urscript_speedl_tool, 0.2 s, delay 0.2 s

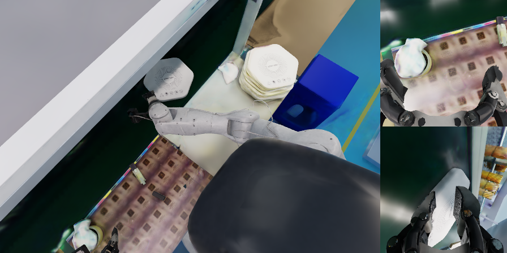R -202 931 451, -40 59 70, -25 -80 54, 27. L -319 811 -155, -46 59 66, 82 -2 58, 120. Camera 967, 0 95 30, 100 0 0

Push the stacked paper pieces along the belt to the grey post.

speedl(in_tool([-0.001, 0.000, 0.001, 0.00, 0.00, 0.00]), a=5) # right
rq_move(196) # right
speedl(in_tool([0.000, 0.000, 0.000, 0.00, 0.00, 0.00]), a=5) # left
rq_move(0) # left
